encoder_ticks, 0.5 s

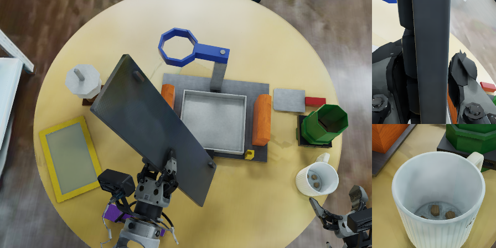R joints -125 -50 103 -103 -60 -23 -17, 358 -342 127, 90 40 -16, 40 -91 0, 116. L joints 98 -63 -40 -128 48 42 27, 358 89 279, 99 -11 4, -11 -85 51, 22. Camera 221 22 918, 31 5 -95, 16 -99 0
628,1477,3218,878,1364,1792,1852,116,3166,1337,1590,595,2590,2528,2350,22

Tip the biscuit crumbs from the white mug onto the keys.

653,1477,3188,987,1313,1753,1736,117,3126,1354,1636,587,2864,2607,2174,0
